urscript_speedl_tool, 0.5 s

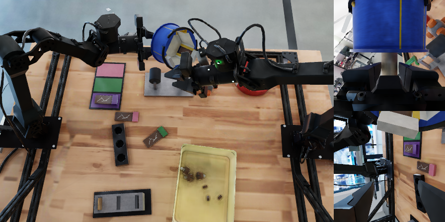R 8 646 354, -90 42 12, 42 91 -4, 51. L -27 696 531, 97 16 19, -2 81 -59, 30. Camera 863, -1 93 37, 100 1 0

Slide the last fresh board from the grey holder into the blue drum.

speedl(in_tool([-0.103, 0.004, 0.051, 0.04, -0.01, -0.44]), a=5) # right
rq_move(87) # right
speedl(in_tool([0.000, 0.000, 0.000, 0.00, 0.00, 0.00]), a=5) # left
rq_move(255) # left
